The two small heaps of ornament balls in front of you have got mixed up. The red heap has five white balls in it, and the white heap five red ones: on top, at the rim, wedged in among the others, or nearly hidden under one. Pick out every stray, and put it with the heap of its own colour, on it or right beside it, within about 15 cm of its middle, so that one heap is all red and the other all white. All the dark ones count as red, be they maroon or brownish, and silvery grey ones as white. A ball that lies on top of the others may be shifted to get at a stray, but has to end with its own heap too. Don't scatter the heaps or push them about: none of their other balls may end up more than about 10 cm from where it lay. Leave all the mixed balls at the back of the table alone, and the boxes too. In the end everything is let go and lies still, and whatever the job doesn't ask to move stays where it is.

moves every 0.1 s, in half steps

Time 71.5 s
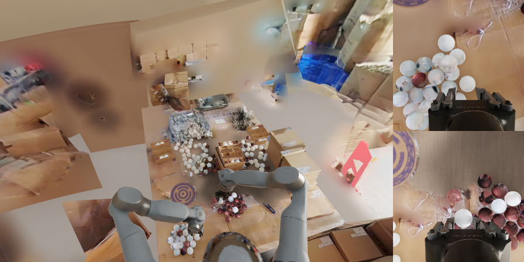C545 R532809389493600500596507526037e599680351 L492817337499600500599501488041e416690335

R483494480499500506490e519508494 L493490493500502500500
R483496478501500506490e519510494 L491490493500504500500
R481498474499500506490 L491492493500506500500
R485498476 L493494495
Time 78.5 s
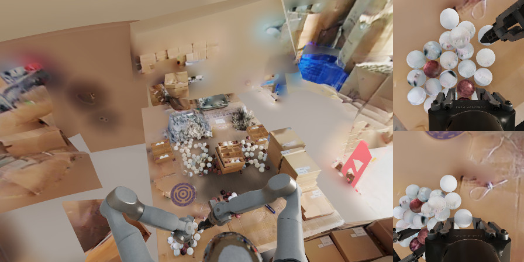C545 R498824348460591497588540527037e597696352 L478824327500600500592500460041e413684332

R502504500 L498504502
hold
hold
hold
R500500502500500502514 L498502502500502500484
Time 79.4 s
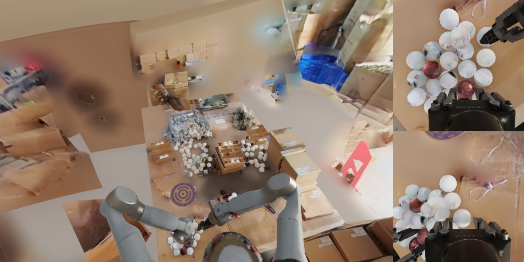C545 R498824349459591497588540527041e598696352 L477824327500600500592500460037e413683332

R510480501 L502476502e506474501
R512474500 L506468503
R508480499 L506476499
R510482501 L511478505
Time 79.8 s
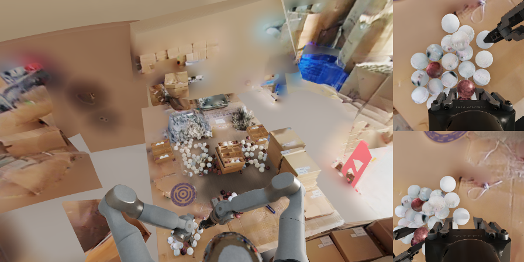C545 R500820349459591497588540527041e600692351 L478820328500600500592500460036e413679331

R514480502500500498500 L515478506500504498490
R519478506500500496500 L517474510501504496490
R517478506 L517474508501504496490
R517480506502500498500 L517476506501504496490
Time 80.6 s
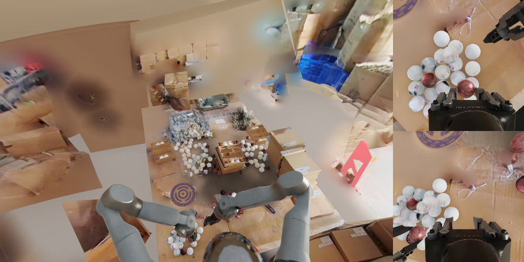C545 R510814353466594498590534527041e606687349 L486812333506600501590496456036e413676330

R522494511 L524490517501504496490
R519496510500500496500 L524492517501504494490
R522498513 L525496521501504494490
R522500515501500496500 L527498521501504496490
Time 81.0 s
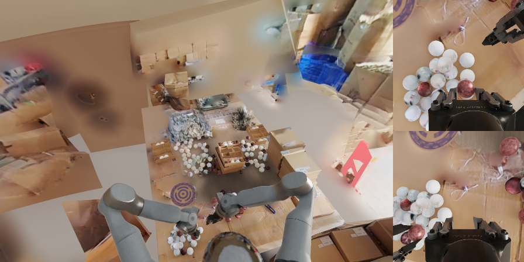C545 R513813355468595498591532527041e608686348 L490811336509600502588493454036e414676331

R524500517501500494500 L527498519501504496490
R524498515e515506492 L526498517501504494490
R524498515501500496500e519510492 L524500517501504496490
R522500513500500496500 L526500517501504496490
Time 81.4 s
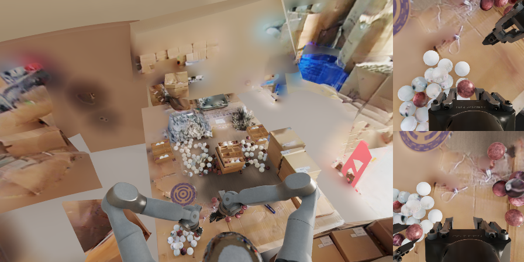C545 R519813357472596498592528528041e611686347 L495812339512599502587490451036e416676333

R520500514500500496500 L528498517501504494490
R522500517501500496500 L527498519501504494490e519492510
R524500515501500496500 L524498517501504496490e522490511
R524500515501500496500 L523498521503504496490
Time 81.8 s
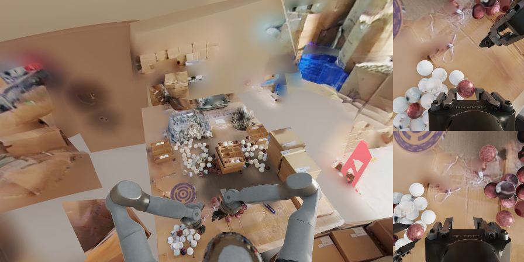C545 R523813360475597498593525528041e612685346 L500811342516599503585488449036e419676335

R526500517501500494500 L525500519503504496490
R526500517 L526500517501504496490
R524500517500502496500e511500495 L528498517501504494490
R524500515500502496500 L525498519501504494490e519490508
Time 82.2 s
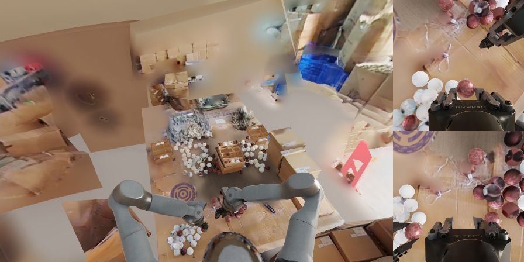C545 R528813363478598498594521528041e613684345 L505811346520598503583485447036e421677336

R520500516501500496500 L524498517501504496490e524488511
R522500513501500496500 L523498521501504496490
R524498515501500496500 L527498519501504496490
R526500517499500494500 L527500519501504496490
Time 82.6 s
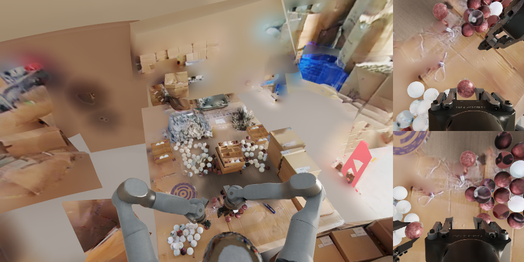C545 R533813366482598499594518528041e614683344 L510811349523597503581483445036e425676338

R526500517 L526498515501504494490
R524500517501500496500 L524500517501502494490e519492508
R524500515501500496500 L526500517501504496490e525490509
R524500515501500494500 L523498521501504496490
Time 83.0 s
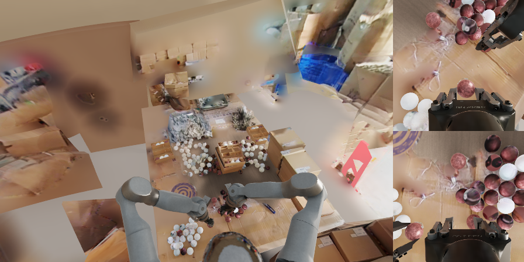C545 R538813368485599499595515529041e615682344 L515811352526596503579480443036e429676339

R526500517 L523498521501504496490
R524500515501500496500 L524498517501504496490
R524500515501500496500 L528498515501504496490
R524498515499500494500 L526500517501504494490
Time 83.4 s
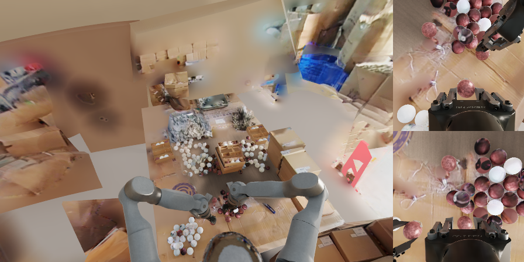C545 R543813371489599499595511529041e615681344 L520811356530595504577478440036e431677340

R526500517e492484501 L526498517501504494490
R524500517501500496500e490482501 L525500519501504496490
R524500515501500494500 L528498517501504496490
R522500513501500494500 L524500517501504496490
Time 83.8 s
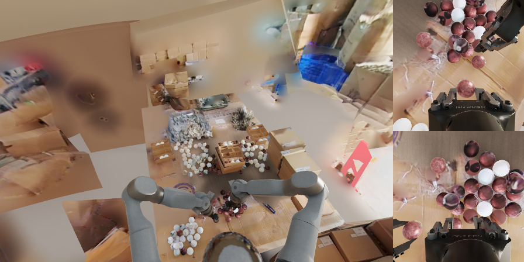C545 R548813374492600500596508528041e614679344 L525811359533594504575476438036e433679341

R522500513 L524502515501504496490
R520500512500500496500 L522504513501502496490
R520500512e488484503 L520502512501504496490
R516500512501500496500e486480504 L518502512
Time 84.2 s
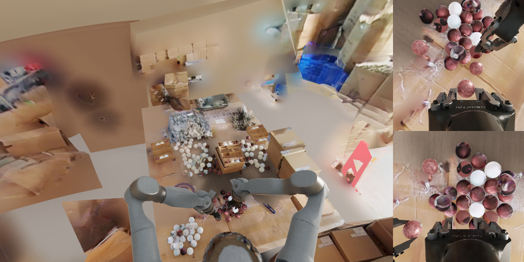C545 R552813376495600500596505528041e614677344 L528812362535593504573475436036e435681342

R515500510 L518500512501502496490
R511500507 L517500508
R511502507500498498500 L511504507e513498504
R511504507e487488506 L513506504500502498490e515498504
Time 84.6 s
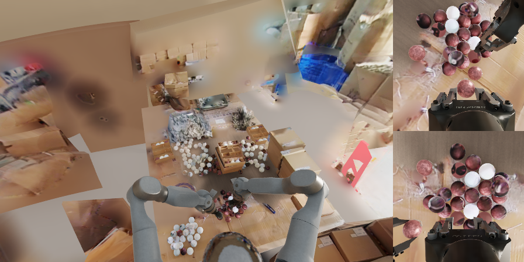C545 R554814378497600500596503529041e613676344 L531813364537593504572474436036e437682343

R507506507e483486506 L507508505
R509504507 L505508507502502498490
R507504505502500498500 L506508503
R506504503 L506508503
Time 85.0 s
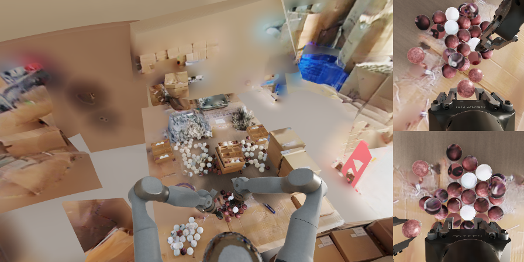C545 R556815379498600501596502529041e611674345 L532815365538592504571473435036e438683344

R504504503 L506506503
R506506503e485492506 L506506503500502498490
R506508503500500498500e481490506 L508506503
R509504505 L506508503
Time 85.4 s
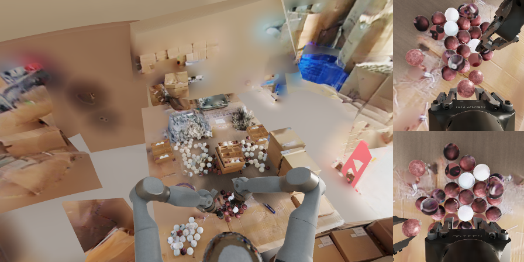C545 R557816380499600501596501529041e609673346 L533816366539592504571473435036e439684344

R505504505 L506506501500502498490
R506504503 L506506503
R506506501498500498500e487494506 L507508505
R506506499e483492506 L504506501
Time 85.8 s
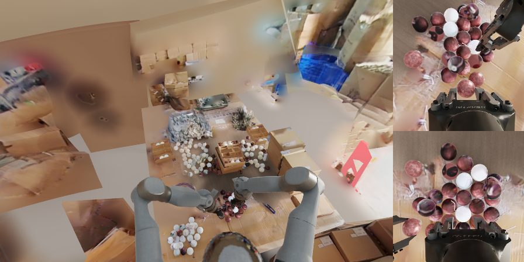C545 R559817380500600500596500529041e607673346 L534818366540592503570472434036e440686344

hold
hold
hold
hold
R498506500 L502504500
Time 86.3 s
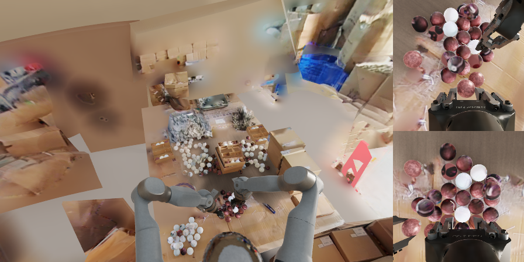C545 R559817381500600500596500529041e606673346 L534818366540592503570472434036e440686344

R498512500 L502510500
R500516498 L500512500502502498490
R500514498 L500510500
R500512498 L498510500
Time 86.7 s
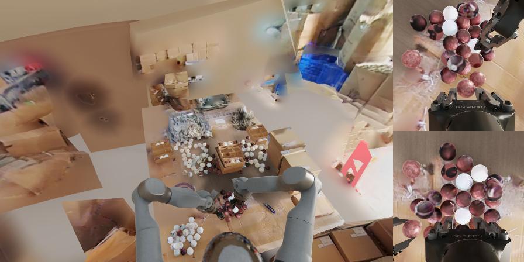C545 R558819381500600500596500529041e606674347 L535820366541591504569472433036e440687344

R500512498e487500506 L500508500
R500512498e485498506 L500510500
R502510500 L500510500
R500510500 L500510500
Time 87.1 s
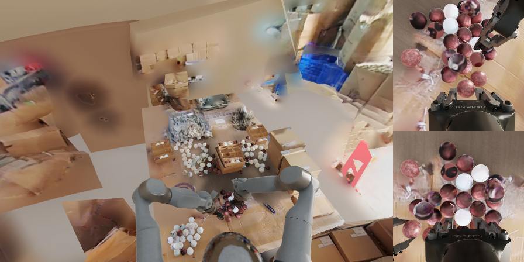C545 R558821381500600500596500529041e604674348 L534822366541591504569472433036e441689345

R500510496 L500504502
R501510496 L500504500
R502510498 L500508500
R502512498 L500510500e512500502
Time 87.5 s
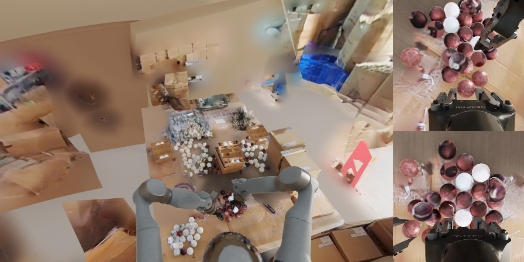C545 R558822381500600500596500529041e603675348 L534823366541591503569472433036e441690345

R500514498 L502510500e512500502
R500514498 L500508502
R500510498 L500504502
R502504498
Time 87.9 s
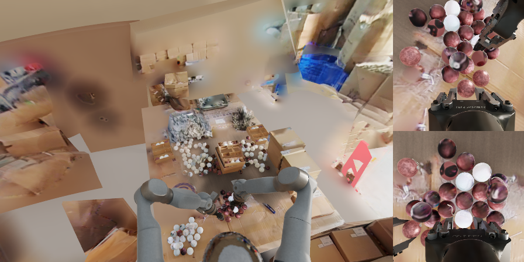C545 R558824381500600500596500529041e603676349 L535824366541591504569472433036e442690345

Re492494501
Re492494501
hold
hold
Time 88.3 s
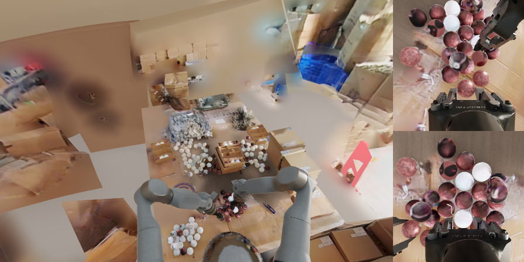C545 R559824381500600500596500529041e602676349 L535824366541591504569472433036e442690345

hold
R500500498500500500484 L500500500500500502514
R500500498500500500484 L500500500500500502505
R500500500500500500488
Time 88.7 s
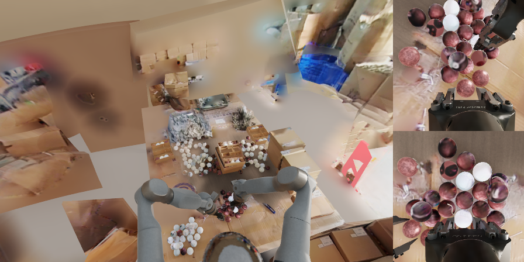C545 R558824381500600500596500529036e602676349 L535825366540591503569472433043e443689345

R500500500500500500489
R500488500500500500489 L494488501
R500476500 L488478501
R500468502 L488476500
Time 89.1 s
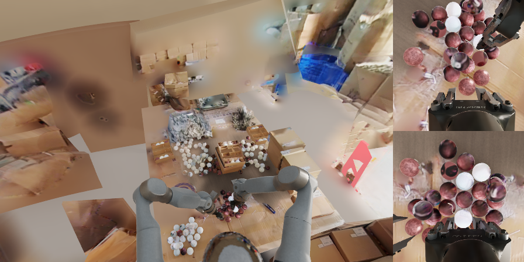C545 R558821381500600500596500529036e602674348 L533822367540592504569473433041e441688345

R500478500 L493484495
R498480496 L493484493
R493476493 L489480493498498500500
R491472493500500502490 L485478496498498502500
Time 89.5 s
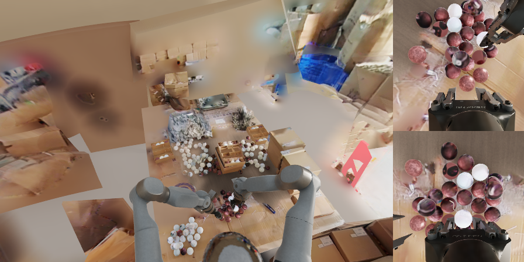C545 R558816380500600500596500529036e603670347 L531818366540592504570472434041e439684344

R489472493 L485478496
R491476495500500504490 L489480495500498502500
R485482490 L485484492499496504500
R482488484 L484484488
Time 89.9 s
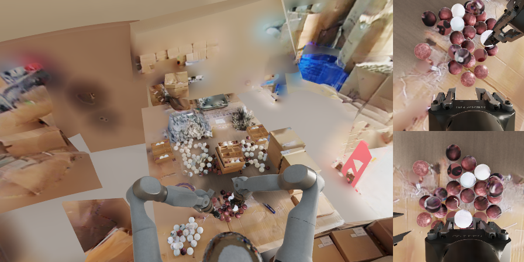C545 R556812378498600500596502529036e605667346 L527815365538593504572474436041e436681343

R475490479499500504490 L481482492499498504500
R473490481 L479484493
R478492485 L483486492500498504500
R478496485500500502490 L479492491
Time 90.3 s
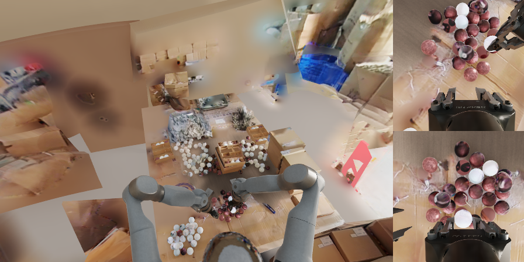C545 R552811375496600500596504528036e604666345 L523812364535594504574475437041e434677341

R475498481500500504490 L478492487499498504500
R475498479 L474492489499498506500
R475498479500498504490 L476490489499498504500
R476498483 L479494491499498504500
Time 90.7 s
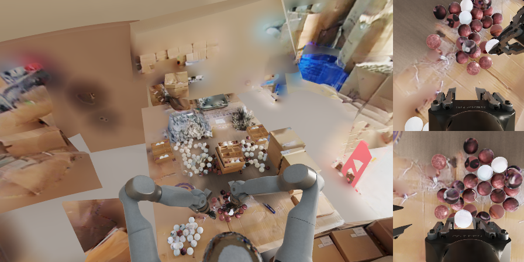C545 R547811371494600500596506528036e604666346 L519810363532595504576477439041e432674340

R475500481 L476498489499498504500
R475500479498500502490e512518500 L476496487499498504500
R475500477e518522500 L472498487499496504500e497478494
R475502477499500504490 L474498487499498504500e501478496
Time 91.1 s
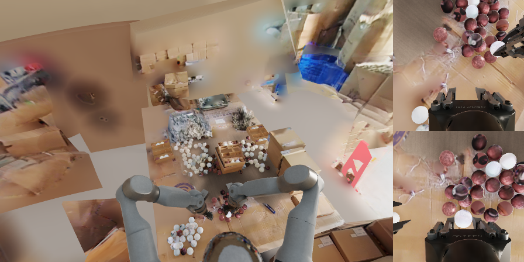C545 R543811367493600500596507528036e605669346 L513810361529596504578479441041e430672339

R475500479 L478498489499498504500
R477500479499500504490 L480498488
R475502479e512520500 L474498489499498504500
R475502477499500504490e516526500 L472500487499498506500
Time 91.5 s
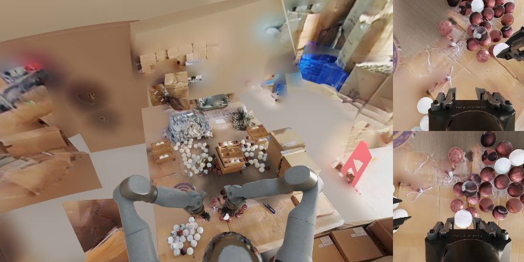C545 R538811363490600500595510528036e606671346 L508809359526597504579481442041e429669337

R473502475 L476498487499498504500
R477500479 L478498489499498504500e503480496
R477500479500498504490e510522501 L476498489499496504500e507478495
R475500479e518530500 L476498489499498504500
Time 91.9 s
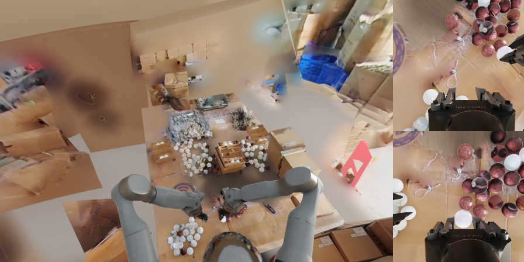C545 R534811360489599500595511529036e607674346 L504809357523597504581483444041e429666336

R475502475499502504490 L474500487499498504500
R473500475 L474498487499498504500
R479500478498500502490 L478498489499498504500
R475500479e512532500 L476500489499498504500
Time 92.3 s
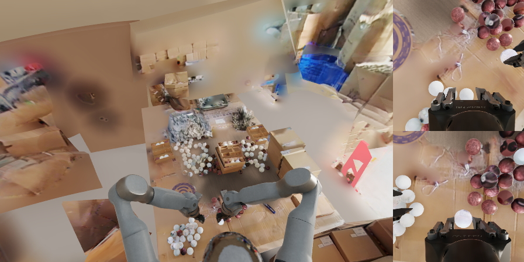C545 R530811356487599500595512528036e608677347 L499809356521598503582485445041e427664335

R475502479499498504490e516538498 L474500489499496504500e505480495
R473502475497500506490 L472500487499496504500e507478495
R477500477 L476498487499498504500
R477500479 L478498487
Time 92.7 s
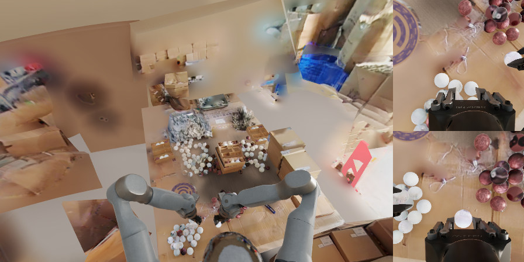C545 R526811352485599499595515527036e609682347 L494808354518598503584486448041e427661334

R475500477500498504490e510534499 L476498489500498504500
R475500479e514540498 L474498489499498506500
R475500475 L476498487499498504500
R473500477499500504490 L474498489499498504500
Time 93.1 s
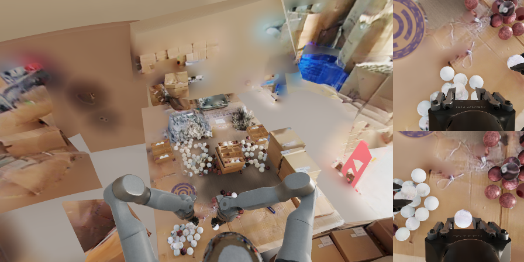C545 R521811349483599500595516528036e609687347 L489808352515599503585489449041e426659333

R477500479 L476500489499498504500e510482497
R477500479499500504490 L477498491499496504500e512480497
R475500477e496522502 L474498489499498504500
R475500475e496524502 L474500487499498504500
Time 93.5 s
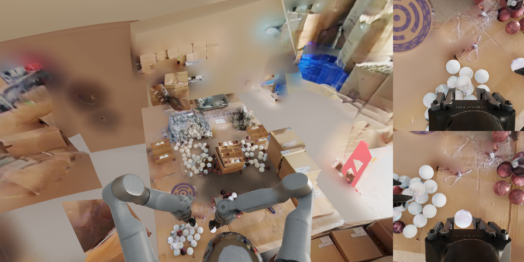C545 R517811345481598499594518528036e608689348 L484808350512599502587491451041e426657331

R473500475499498504490 L474500487499498506500
R475500479 L478498489
R477500479 L478500489499498504500
R475500479499500504490 L474502489499496504500
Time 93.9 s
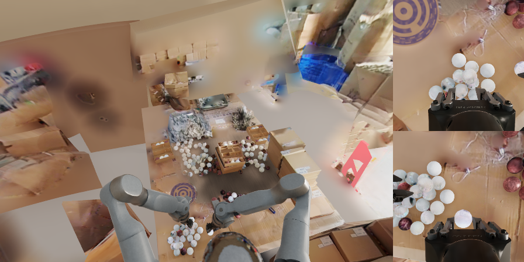C545 R512811341479598499594521528036e606692349 L478808348508600502588493453041e425655330

R475500477 L474502487499496504500
R475500477 L472502487499496504500e505488495
R475500477500500502490 L476502489e508486497
R477502479500500504490 L481504490500498504500
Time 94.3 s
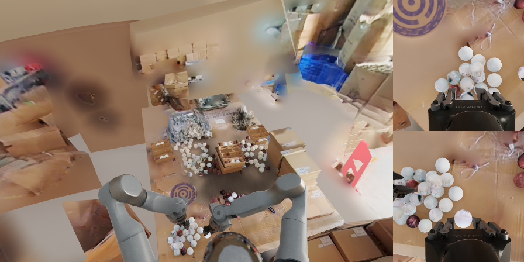C545 R508811338477597499594522527036e603693350 L474808347506600502589495455041e425654329

R481502478 L481508490500498504500
R479502480498498502490 L483510490499498504500
R480502482 L483510492
R482502486499500504490 L485510494499498504500
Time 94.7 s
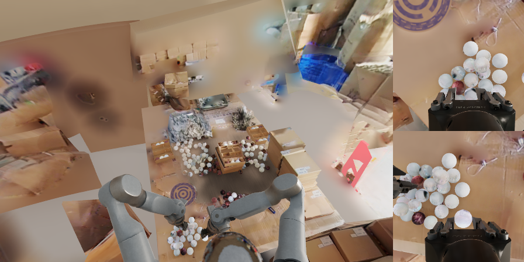C545 R504811334476597498593524528036e601695351 L470810345504600501590497456041e425654330

R484502488 L485508494
R488502487 L489508495
R489504489 L492510497
R491508491 L496512497498498502500
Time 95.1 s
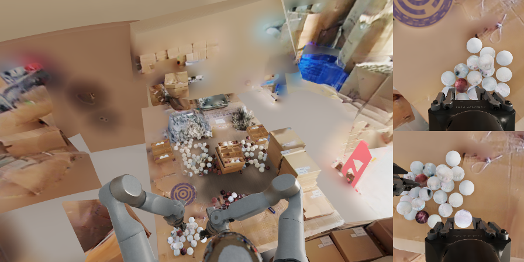C545 R502812332475597498593525527036e599697352 L468812344502600500590498457041e425655330

R493510493 L496510499
R494510497 L496510500
R496510497 L498510500
R494510497e488496503 L496510499
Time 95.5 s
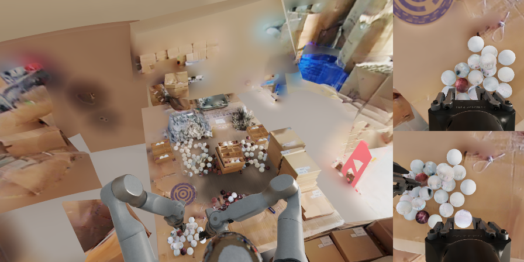C545 R501814331475597498593525527036e598698352 L468814344502600500591499458041e425657331

R493510495500500502490e488496503 L496510499500500502500
R496508497 L496510499
R498508498 L498510498
R495508495 L496510500500498502500
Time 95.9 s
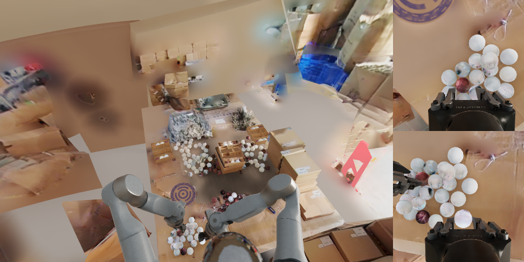C545 R501815331474597499593525527036e596698353 L467815344501600500591499458041e426658332

R495510495 L496510500
R493510495 L496508500
R494510497500500502490 L496508499
R496506497 L496506500
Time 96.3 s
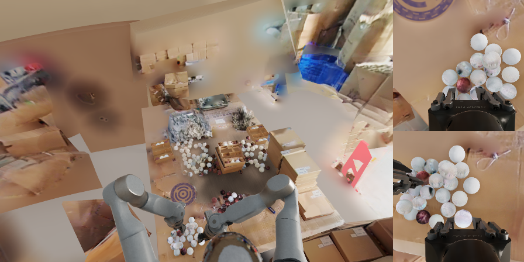C545 R500817330473596499593526528036e595699353 L466817344500600500591500459041e426659333

R500504498
hold
hold
hold
R500508500 L500506498
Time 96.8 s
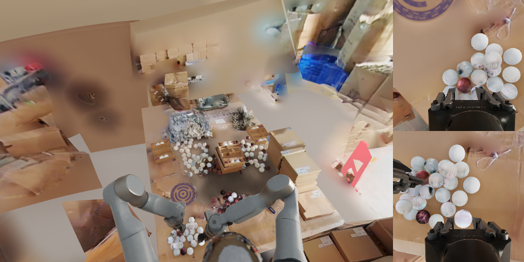C545 R500817330473596499592526528036e595700353 L466817344500600500591500458041e426660333

R500512500 L500512498
R502514498 L498514500
R500512498 L498512502
R498510498 L500510502
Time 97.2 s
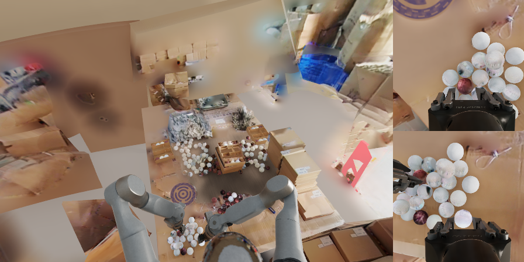C545 R500819330473596499593526527036e595701353 L466820344500600500591500459041e426662334

R498510500e488494503 L500510500
R498510500e488492503 L500510500
R500508502 L500510500
R500508502 L502508500
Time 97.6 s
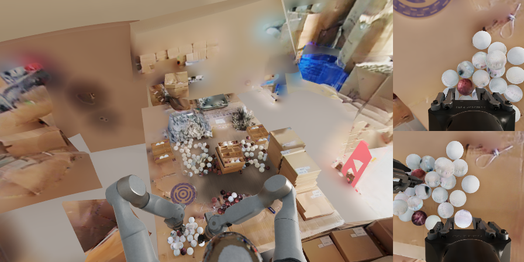C545 R500821330473596499593526527036e593701353 L466822343500600500591500459041e426663334

R500506500 L502506500
R500506500 L502506502
R498508500 L500508502
R498510500 L500510502
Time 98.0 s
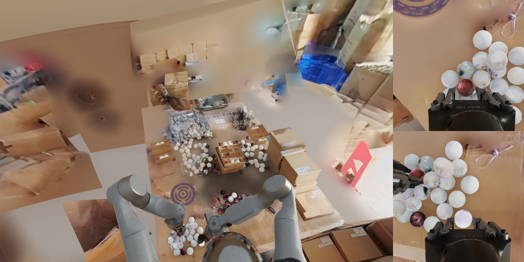C545 R500823330473596499593526527036e593701353 L466823344500600500591500459041e427665335

R500510498 L502510500
R500510498 L502510500
R500506498 L502506500
Re492494503
